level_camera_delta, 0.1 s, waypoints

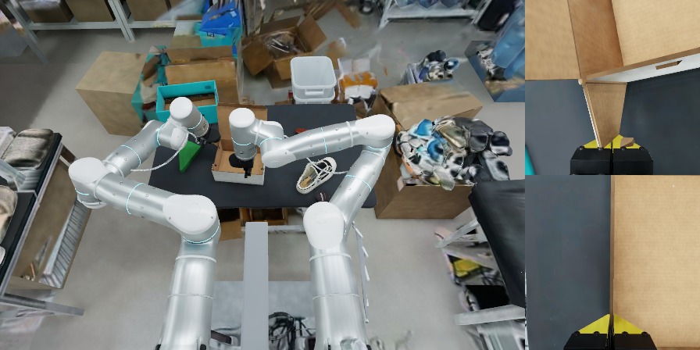R -94 1174 737, -1 100 1, 11 -1 99, 3. L -313 1195 972, 9 94 33, -29 34 -89, 0. Camera 1266, -2 85 53, 100 2 0

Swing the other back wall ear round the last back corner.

R502503499499500499497 L498502490500500499500
